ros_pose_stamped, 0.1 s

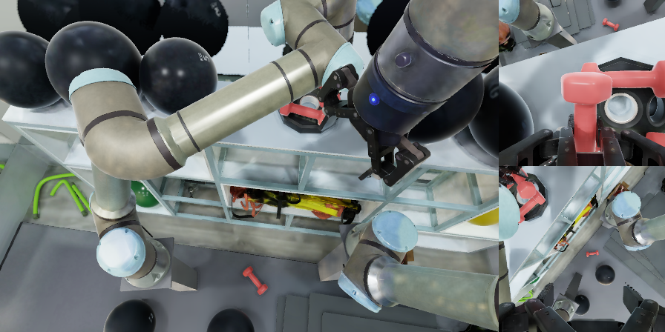R 28 -124 1268, 8 10 -99, -88 -46 -11, 87. L 364 -239 1020, -4 -21 -98, 44 88 -20, 27. Camera -172 19 1629, 46 -1 -89, -7 -100 -2
right_pose: {position: {x: 0.0275, y: -0.1239, z: 1.2677}, orientation: {x: -0.853, y: 0.518, z: -0.009, w: 0.062}}
right_gripper: {position: 0.0867}
left_pose: {position: {x: 0.3640, y: -0.2385, z: 1.0203}, orientation: {x: 0.226, y: 0.968, z: -0.106, w: 0.004}}
left_gripper: {position: 0.0269}

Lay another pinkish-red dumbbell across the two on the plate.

right_pose: {position: {x: 0.0276, y: -0.1237, z: 1.2677}, orientation: {x: -0.854, y: 0.517, z: -0.008, w: 0.062}}
right_gripper: {position: 0.0876}
left_pose: {position: {x: 0.3629, y: -0.2413, z: 1.0146}, orientation: {x: 0.222, y: 0.966, z: -0.134, w: 0.004}}
left_gripper: {position: 0.0001}
